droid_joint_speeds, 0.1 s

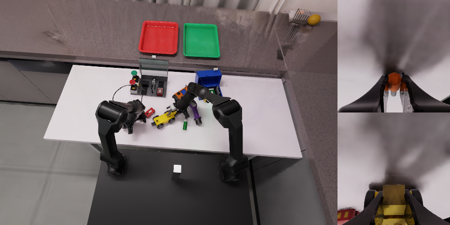R joints 29 127 -85 32 59 71, 309 2 32, -24 41 -88, -86 -52 0, 22. L joints -22 105 -42 25 50 33, 216 292 17, -13 45 -89, -96 -27 0, 14. Camera -179 37 995, 46 0 -89, 5 -100 2

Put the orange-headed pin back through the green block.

[0.00, 0.00, 0.00, 0.00, 0.00, 0.00, 1.00, -0.08, -0.60, 0.11, -0.16, 0.01, -0.04, 1.00]
